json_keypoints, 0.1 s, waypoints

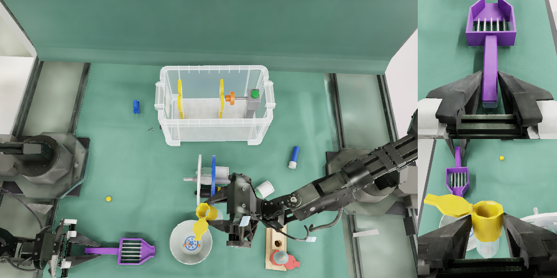R -147 -13 199, 0 83 -56, 100 0 0, 36. L -235 282 28, 6 -89 -44, -100 -6 -1, 16. Camera -281 -12 924, 40 1 -92, 5 -100 1
{"right": {"points": [-147.8, -112.2, 266.8, -175.2, -12.8, 199.3, -119.2, -13.0, 199.4]}, "left": {"points": [-241.5, 389.3, 80.9, -252.6, 281.0, 27.5, -216.9, 283.1, 27.7]}}

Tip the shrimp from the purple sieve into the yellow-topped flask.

{"right": {"points": [-147.7, -112.3, 266.3, -156.5, -12.8, 199.1, -136.5, -12.9, 199.3]}, "left": {"points": [-239.5, 389.9, 68.7, -242.0, 281.0, 17.4, -222.1, 282.1, 18.1]}}
